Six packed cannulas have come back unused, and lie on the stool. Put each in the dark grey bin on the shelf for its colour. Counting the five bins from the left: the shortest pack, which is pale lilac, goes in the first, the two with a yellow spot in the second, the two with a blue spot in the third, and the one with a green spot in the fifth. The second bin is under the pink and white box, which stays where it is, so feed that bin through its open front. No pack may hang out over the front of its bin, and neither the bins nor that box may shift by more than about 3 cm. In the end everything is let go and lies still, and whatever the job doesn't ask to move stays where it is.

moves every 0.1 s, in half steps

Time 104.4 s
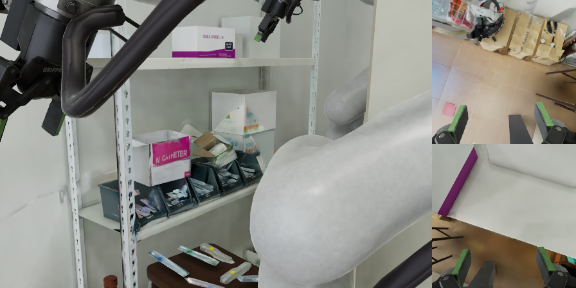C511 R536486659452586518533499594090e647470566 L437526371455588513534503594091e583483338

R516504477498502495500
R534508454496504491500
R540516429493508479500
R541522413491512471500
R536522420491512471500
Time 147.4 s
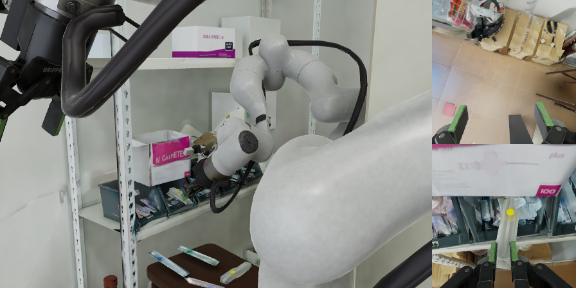C511 R470614577445565552569500572021e549504632 L437526371455588513534503594091e583483338

R445496572509494509490e519480507
R449502565509496509490e512484503
R453504557508494507490
R458508539508494507490
R466510527507494506490
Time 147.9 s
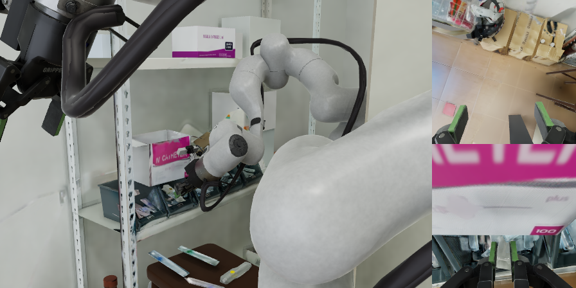C511 R463617589444562555570500571021e551503634 L437526371455588513534503594091e583483338

R471512518506494504490
R474512510506492504490
R476512505504492505490
R480508500504494505490
R481510498503494503490
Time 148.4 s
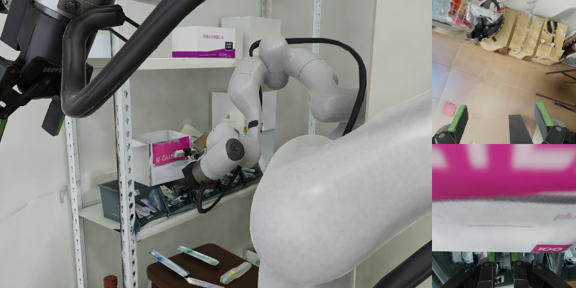C511 R461619593443561556570500572021e550504634 L437526371455588513534503594091e583483338

R482512495502494504490
R482514495502494504490
R484514494502494504490
R485512491502494504490
R487510491
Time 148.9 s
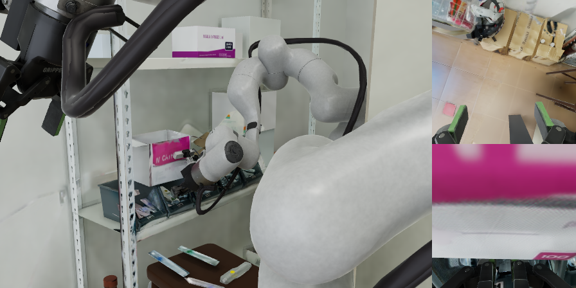C511 R460621594443560556569499572021e550505634 L437526371455588513534503594091e583483338

R488508488
R490506487499496503514
R490504487499496503514
R492504486499496503514
R492504488501496502508
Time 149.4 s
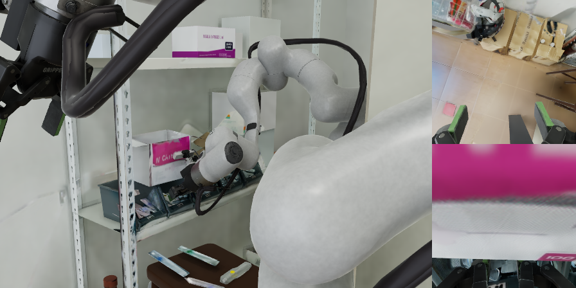C511 R459621593442560555569500573035e549505634 L437526371455588513534503594091e583483338

R494504492
R497502497
R498500501
hold
R502498504
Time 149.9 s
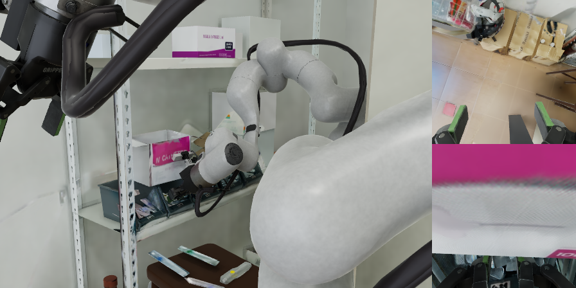C511 R458622592441560554568500574035e549507634 L437526371455588513534503594091e583483338

R502498504
hold
hold
hold
hold
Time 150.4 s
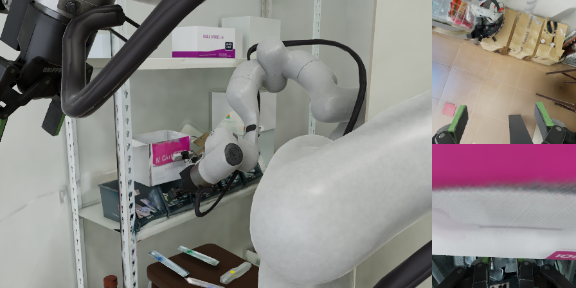C511 R458622592441559555568500573035e549506634 L437526371455588513534503594091e583483338

R518480485
R533460472
R557436443497494499500
R581420421497488497500
R586432419495476494505
R585450426498466490505e553416491
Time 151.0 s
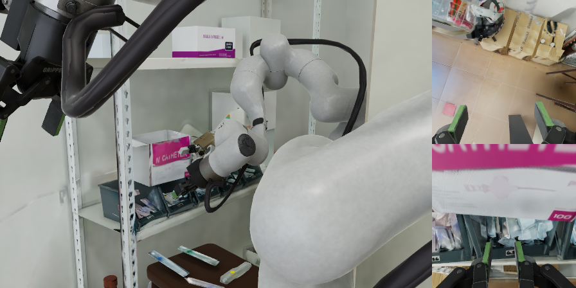C511 R465613578436561547561502579037e551503634 L437526371455588513534503594091e583483338

R567472454498470490500e547428492
R562482454498466490500
R556484446498460490500
R544484456498468492500
R546484451499462494505
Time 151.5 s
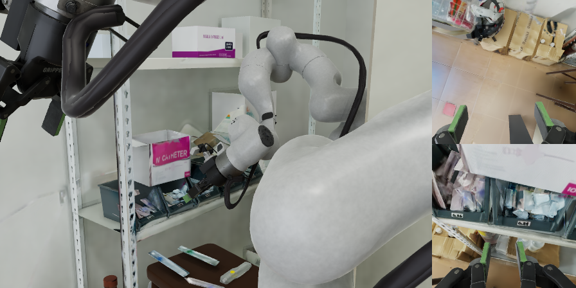C511 R474613567432566532543500590040e556497634 L437526371455588513534503594091e583483338

R548484441498458492505
R541484455498466495505
R546484451499464494500
R548484443499458494500e534452487
R556486430499450494506e530452484
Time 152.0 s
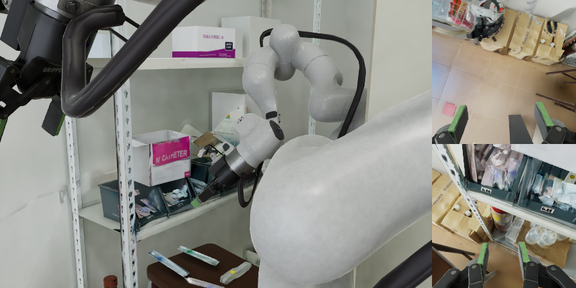C511 R481613554431571513519501598046e559495635 L437526371455588513534503594091e583483338

R559488427501446493505
R562492428501446493507
R563496427503446492500
R547496454502462495500
R547502454504462494500
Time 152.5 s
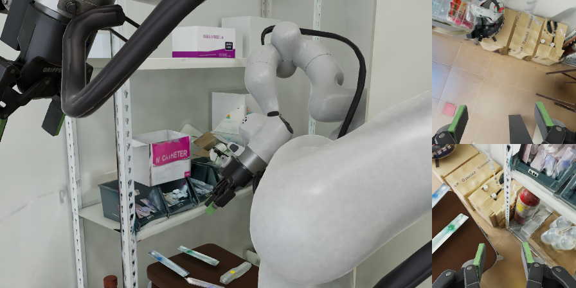C511 R490613540433574491488501599054e559493634 L437526371455588513534503594091e583483338

R550506446504458494500
R543508458502466495500
R546512452503464497500
R549516444502458495500e481482467
R541512455503466497500
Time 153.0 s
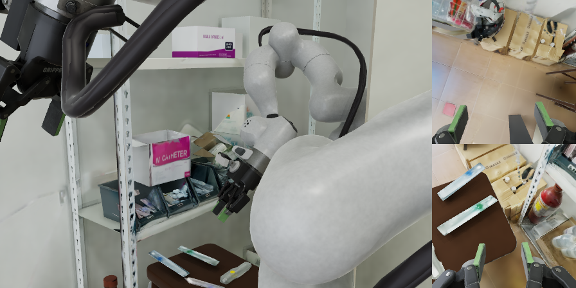C511 R498615529439576477465501594054e557494632 L437526371455588513534503594091e583483338

R541514450503464497500
R542516443505460496500
R534512454503466497500
R536516448503464497500e471506476
R541518441502458495500e468514477
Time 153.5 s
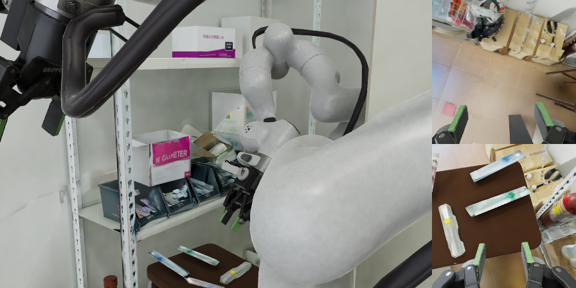C511 R506618520447577466445499583054e551495628 L437526371455588513534503594091e583483338

R535514451500466496500
R537516446500464496500
R536516444498466496500
R536516444498466495500e466536489
R525510458498476495500e476536500
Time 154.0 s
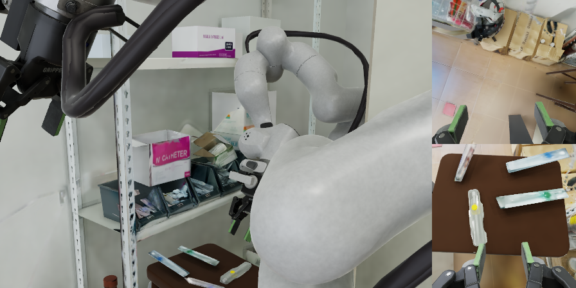C511 R513622511456579457428498570054e545498624 L437526371455588513534503594091e583483338

R523508463498478495500
R521508468498482495500
R522508470497482493500
R520506471498484495500e486530504
R516504473498486495500e487530506
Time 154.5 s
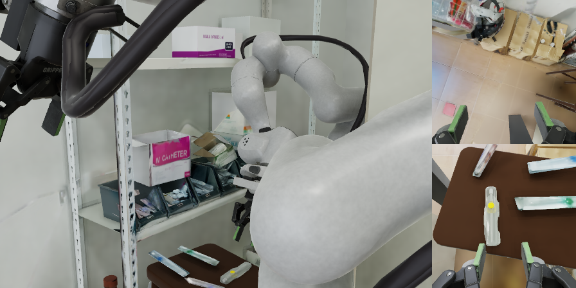C511 R516624506461579453421497561054e542502623 L437526371455588513534503594091e583483338

R515502475498488495500
R514502478497490493500
R514502478497490493500
R513500481497492493500
R509498485497494493500e496516506
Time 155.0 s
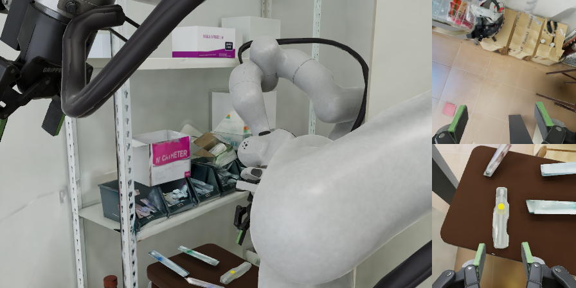C511 R518625503464579451417497556054e540506623 L437526371455588513534503594091e583483338

R507496490497496493500e499514507
R506496493497498493500
R505496496497500493500
R503494497497500493500
R502494499498500495500
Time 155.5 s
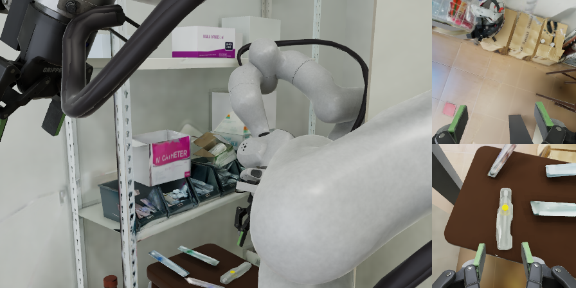C511 R519626501466580450416499555054e540508624 L437526371455588513534503594091e583483338

R501494502
R501496502
hold
hold
hold
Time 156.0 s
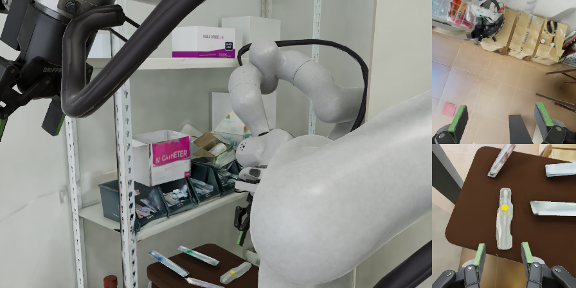C511 R519625502467580449416501555054e540508624 L437526371455588513534503594091e583483338

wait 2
R498514496
R497530493
R493544490
R489558485
R489554481e476576505
R489548481e481574507
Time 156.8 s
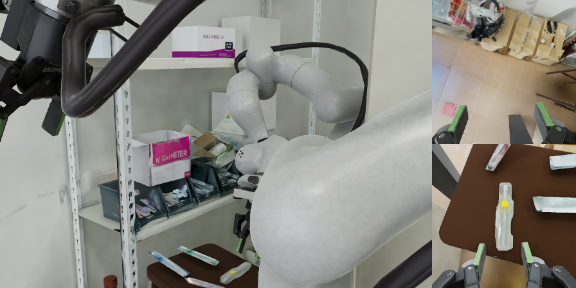C511 R519630501468581450416502555054e538513624 L437526371455588513534503594091e583483338

R493534484
R492526488
R492518493
R491514495e501534511
R490510498501500506491e502530514
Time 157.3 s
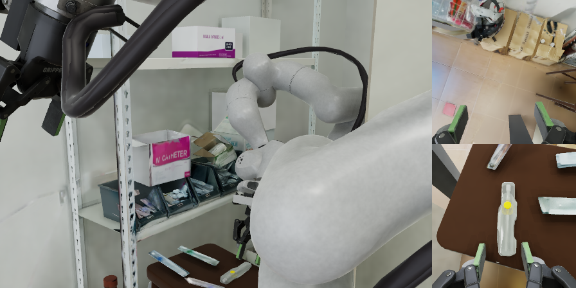C511 R519634499469580449416502554054e537520626 L437526371455588513534503594091e583483338

R493508499501500506491
R494508501500500504460
R494506501502500504460
R496504500502500504460
R496504500501500502467e507524515
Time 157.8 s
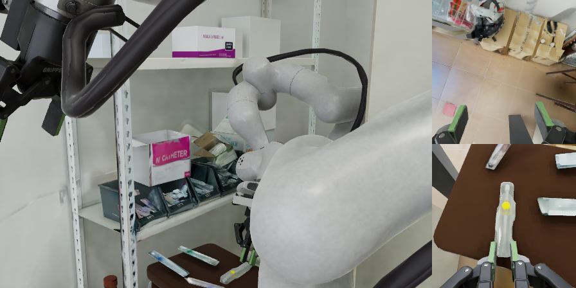C511 R518634499468580449416501554022e537523628 L437526371455588513534503594091e583483338

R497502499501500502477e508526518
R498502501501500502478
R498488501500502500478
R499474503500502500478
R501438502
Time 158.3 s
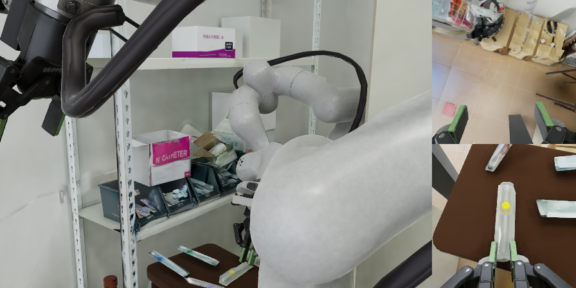C511 R517634499468579448416501554021e538526630 L437526371455588513534503594091e583483338

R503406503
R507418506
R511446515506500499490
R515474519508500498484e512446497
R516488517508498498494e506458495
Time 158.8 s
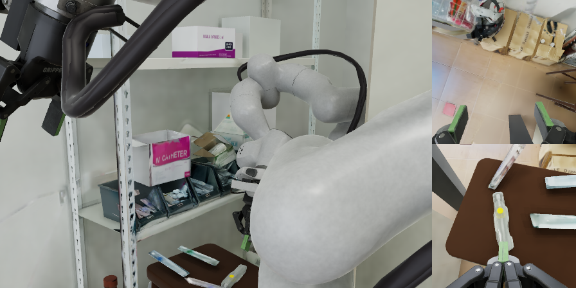C511 R516624497467578447416501554000e541521632 L437526371455588513534503594091e583483338

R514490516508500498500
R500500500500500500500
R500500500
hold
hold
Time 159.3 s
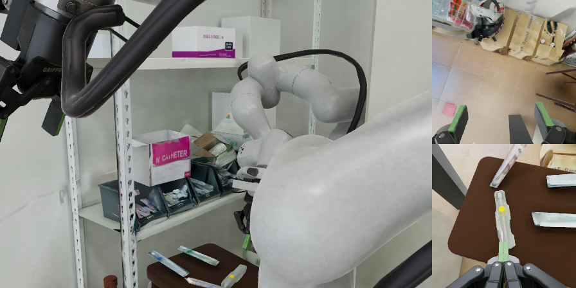C511 R517623498467578447416501554000e541521632 L437526371455588513534503594091e583483338

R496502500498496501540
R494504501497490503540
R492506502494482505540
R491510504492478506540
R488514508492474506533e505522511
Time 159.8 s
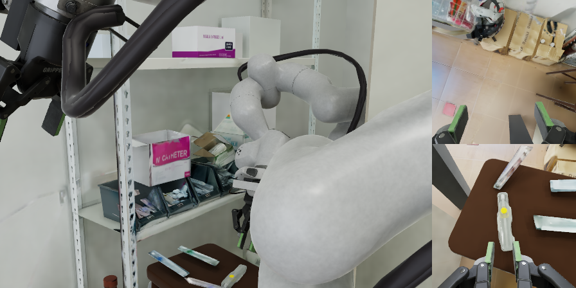C511 R517623498470576443412501548034e542521632 L437526371455588513534503594091e583483338

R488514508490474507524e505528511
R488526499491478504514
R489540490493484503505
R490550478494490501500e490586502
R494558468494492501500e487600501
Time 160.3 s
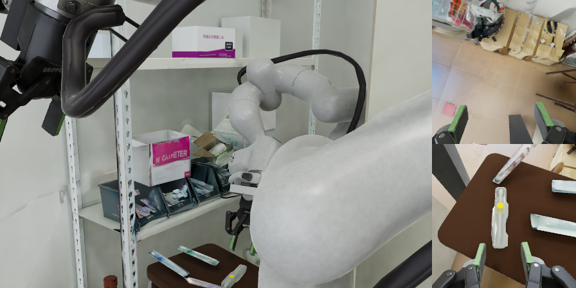C511 R514627500472575440408498540053e542524633 L437526371455588513534503594091e583483338

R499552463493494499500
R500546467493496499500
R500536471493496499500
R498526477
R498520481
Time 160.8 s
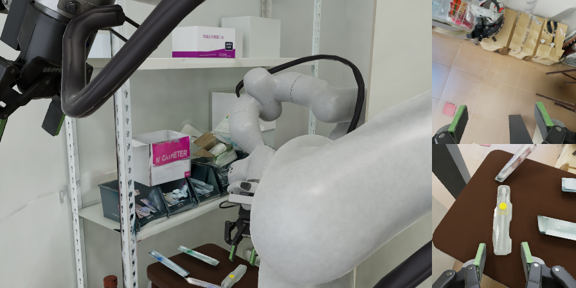C511 R514633497474574437408500538053e541534634 L437526371455588513534503594091e583483338

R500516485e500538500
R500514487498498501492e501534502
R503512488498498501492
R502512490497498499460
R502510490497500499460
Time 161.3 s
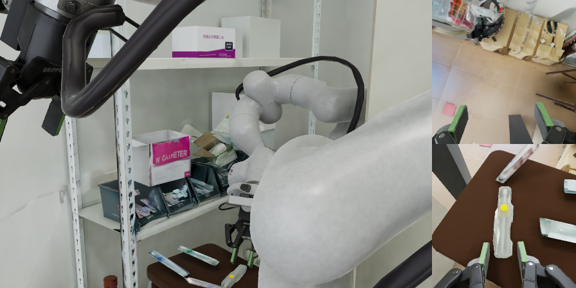C511 R514634496474573437407500537043e541536634 L437526371455588513534503594091e583483338

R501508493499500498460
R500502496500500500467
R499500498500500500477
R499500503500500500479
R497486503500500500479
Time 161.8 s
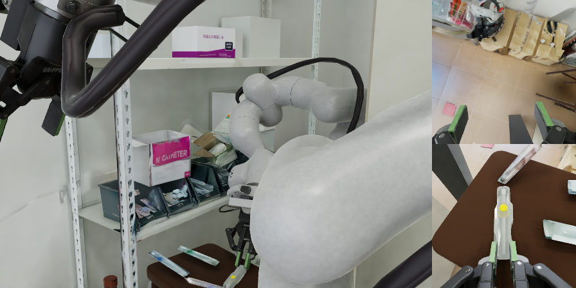C511 R514635495475573436407501537020e541539634 L437526371455588513534503594091e583483338

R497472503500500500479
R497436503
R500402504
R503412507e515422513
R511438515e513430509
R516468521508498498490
